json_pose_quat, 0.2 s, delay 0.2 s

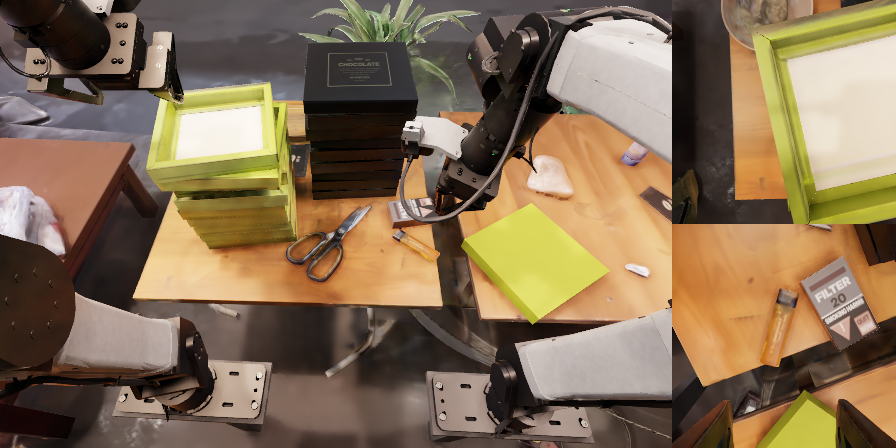R 256 -135 162, 11 21 -97, 94 -33 4, 52. L 274 271 309, 43 1 -90, 4 -100 1, 98. Camera -85 8 559, 58 4 -82, 5 -100 -1
{"right": {"position": [0.256, -0.135, 0.162], "rotation": [0.055, -0.807, -0.578, -0.107], "gripper": 0.052}, "left": {"position": [0.274, 0.271, 0.309], "rotation": [0.001, -0.975, -0.018, -0.219], "gripper": 0.098}}

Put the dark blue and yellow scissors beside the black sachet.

{"right": {"position": [0.245, -0.098, 0.135], "rotation": [0.028, -0.691, -0.719, -0.069], "gripper": 0.044}}
